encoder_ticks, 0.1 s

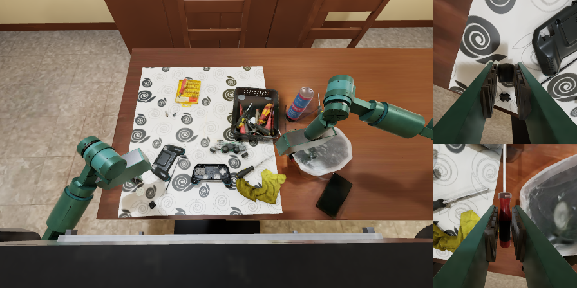R joints -59 58 36 -109 40 97 56, 338 -268 104, 7 1 -100, 26 -97 1, 14. L joints 84 102 -65 -107 9 116 -66, 246 284 80, 1 1 -100, 47 -88 0, 18. Torso joints 33. Base. Head 0 66. Camera 64 3 800, 40 0 -92, -1 -100 0
1375,2709,2457,810,2507,3151,2690,14,3005,3206,1309,835,2148,3369,1297,18,33,0,0,2048,2048,2798

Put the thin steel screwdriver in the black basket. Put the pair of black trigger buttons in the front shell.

1419,2765,2491,939,2512,3152,2668,0,2948,3248,1361,924,2143,3360,1294,12,33,0,0,2048,2048,2797
